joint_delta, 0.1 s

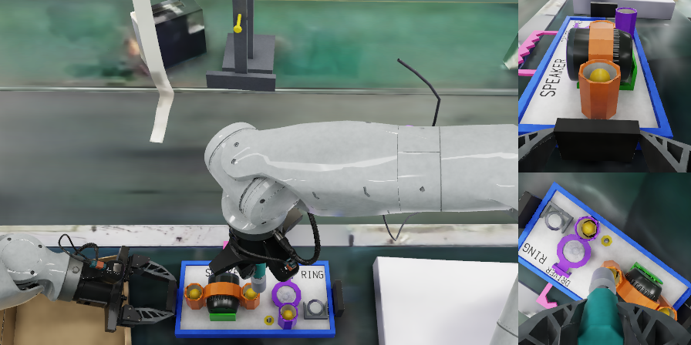R joints 37 -70 -22 -111 15 -45 67, 303 4 186, -1 -4 -100, -57 82 -3, 24. L joints 146 30 -96 -102 -65 -36 -39, 304 165 40, 0 -87 -50, -100 0 0, 56. Camera 0 11 855, 58 -1 -81, 0 -100 1

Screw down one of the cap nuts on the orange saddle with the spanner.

R448514538497419440483490 L500500500500500500500459
